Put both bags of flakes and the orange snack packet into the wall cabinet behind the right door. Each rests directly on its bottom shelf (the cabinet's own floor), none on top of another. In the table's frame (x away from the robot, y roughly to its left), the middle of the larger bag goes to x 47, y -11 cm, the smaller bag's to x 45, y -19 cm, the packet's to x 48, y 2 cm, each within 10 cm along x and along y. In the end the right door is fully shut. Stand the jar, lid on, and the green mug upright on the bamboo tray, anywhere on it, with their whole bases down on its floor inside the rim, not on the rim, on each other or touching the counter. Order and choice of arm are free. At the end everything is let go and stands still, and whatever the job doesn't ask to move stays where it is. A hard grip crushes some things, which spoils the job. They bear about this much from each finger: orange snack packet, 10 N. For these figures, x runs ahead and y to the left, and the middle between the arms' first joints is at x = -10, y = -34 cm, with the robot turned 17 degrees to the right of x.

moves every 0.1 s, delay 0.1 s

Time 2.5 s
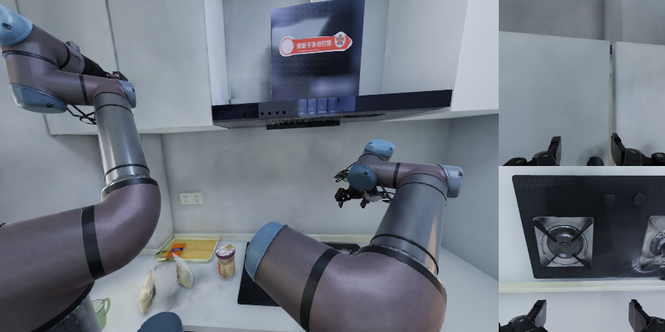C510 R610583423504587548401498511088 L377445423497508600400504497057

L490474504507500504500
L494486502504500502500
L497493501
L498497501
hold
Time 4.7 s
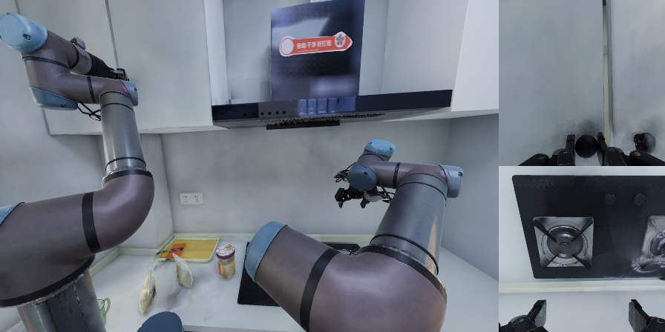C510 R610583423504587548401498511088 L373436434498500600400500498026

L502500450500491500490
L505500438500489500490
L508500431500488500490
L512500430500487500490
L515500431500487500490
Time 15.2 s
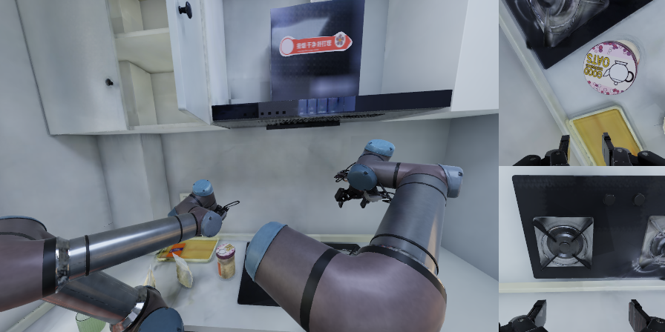C510 R610583423504587548401498511088 L448616451491584553447541426038

L433547461497478553518
L430542467505485555510
L430539473510491557510
L432538479514498555500
L434539483517504552500
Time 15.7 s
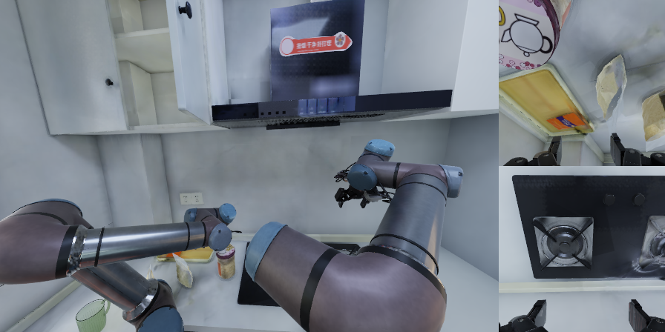C510 R610583423504587548401498511088 L428632439438566542452510413056

L444533487515508543500
L453528490513509534500
L468519494508508522500
L480512496505505513500
L489507498503503507500
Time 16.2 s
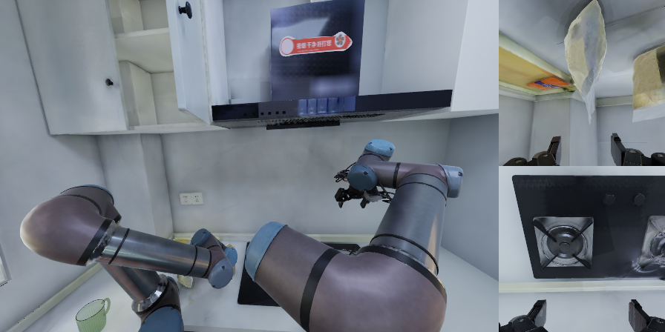C510 R610583423504587548401498511088 L412641435420529552446501416057

L494503499501502504500
L497502500
hold
hold
hold
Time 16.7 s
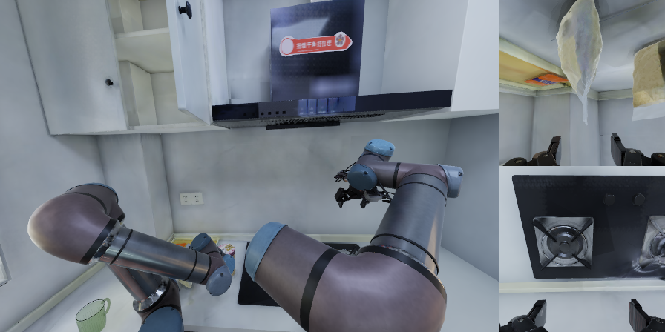C510 R610583423504587548401498511088 L410642435420524555444500417057

hold
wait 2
L498507503
L495515506500499499500
L490524509
L487531511
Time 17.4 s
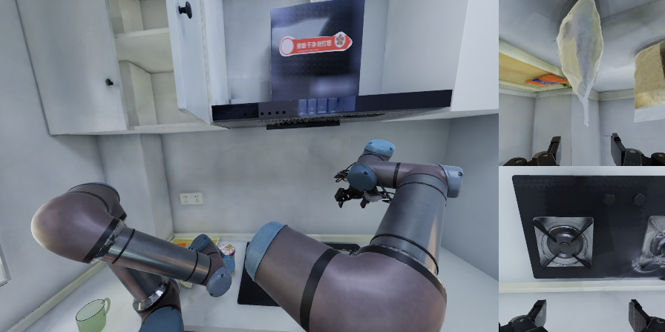C510 R610583423504587548401498511088 L410644435420524555443500418057

L486530511500499500460
L486528509500499500460
L489519507500499500460
L493512504
L496507502500500500460
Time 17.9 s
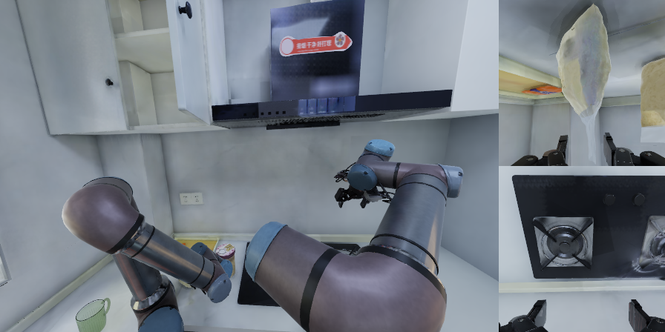C510 R610583423504587548401498511088 L406652438419524554444500417034

L498503501500500500474
L499490500500500500484
L499478500500500500484
L499455500500500500486
L500435500501500500486
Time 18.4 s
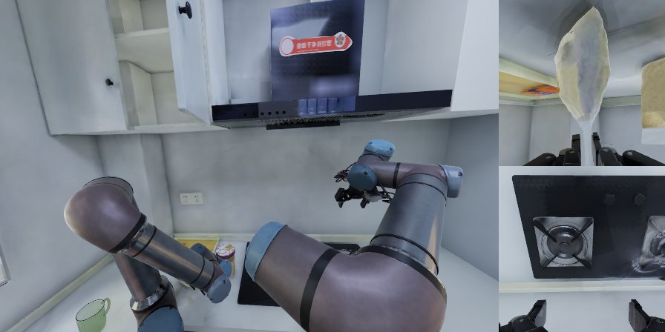C510 R610583423504587548401498511088 L405651439419524554444499417015

L500423500501500500486
L499416500
L499426499
L499439499
L499458499
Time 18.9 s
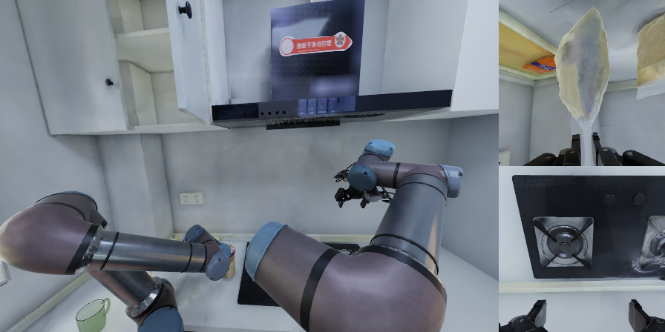C510 R610583423504587548401498511088 L405630439419524554444500417015

L499474499
L500486500
L500492500
L501496500
L500497500
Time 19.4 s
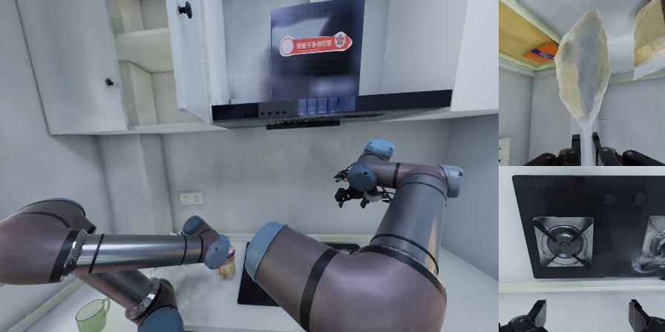C510 R610583423504587548401498511088 L405623439419524554444500417015

hold
hold
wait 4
L502489501
L504476502
L507452508497501497490
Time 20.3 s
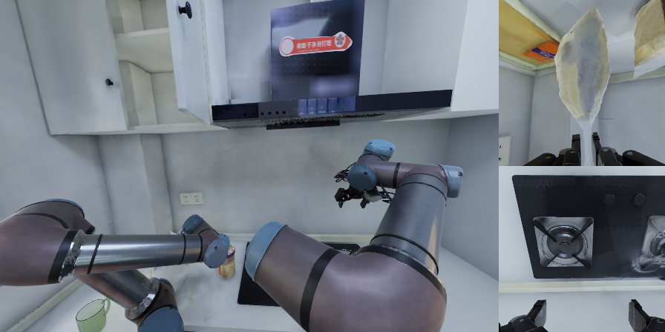C510 R610583423504587548401498511088 L405621439419524554444500417015

L510431513494502495490
L509420524491506490490
L507414532488510486490
L499412538490516486490
L491410541493521488490
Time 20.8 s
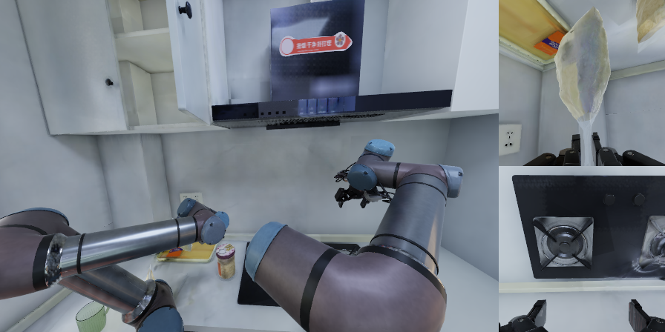C510 R610583423504587548401498511088 L408603444424534555441499419015

L477404535499524494490
L465396529505525499490
L450390514510524506490
L437385501515522512490
L431379489516525513490
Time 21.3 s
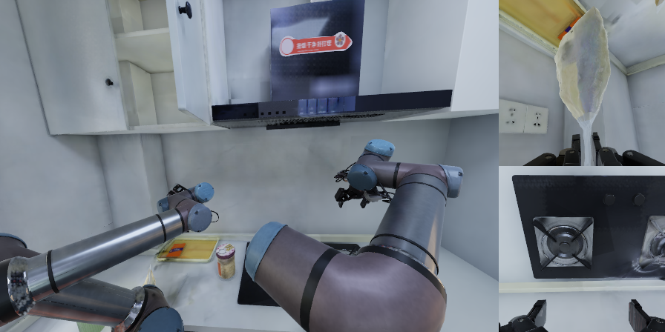C510 R610583423504587548401498511088 L405581453438542567427501432015

L429374480516529513490
L438372469511536510490
L449370461506543508490
L468363450504548506490
L486359441503551505490
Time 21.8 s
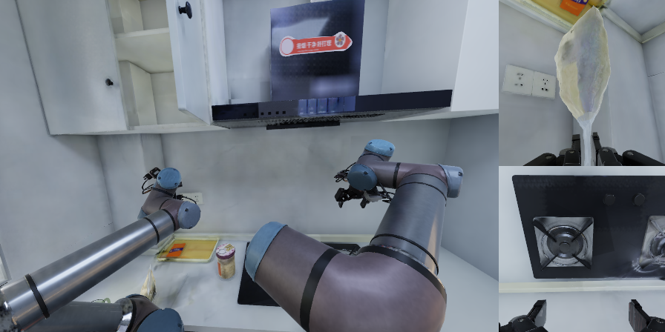C510 R610583423504587548401498511088 L391557451454536582413503450015

L504358433504548504490
L518361428505545503490
L528363425506541502490
L534365425507537501490
L537368428508531501490
